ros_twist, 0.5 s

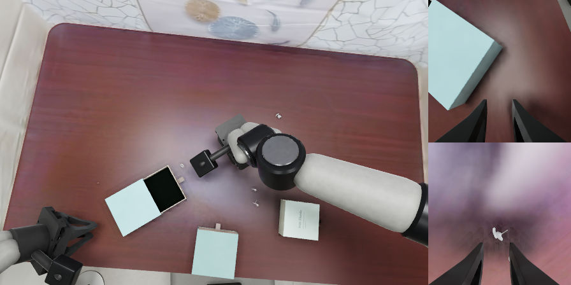R 430 -14 27, 0 -1 -100, 88 47 0, 23. L 266 313 54, 0 -53 -85, -86 44 -27, 23. Camera 347 67 590, 17 -5 -98, -6 -100 4

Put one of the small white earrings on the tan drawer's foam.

right_twist: {linear: {x: 0.000, y: 0.001, z: -0.017}, angular: {x: 0.00, y: 0.00, z: 0.00}}
right_gripper: {position: 0.024}
left_twist: {linear: {x: 0.000, y: 0.000, z: 0.000}, angular: {x: 0.00, y: 0.00, z: 0.00}}
left_gripper: {position: 0.024}
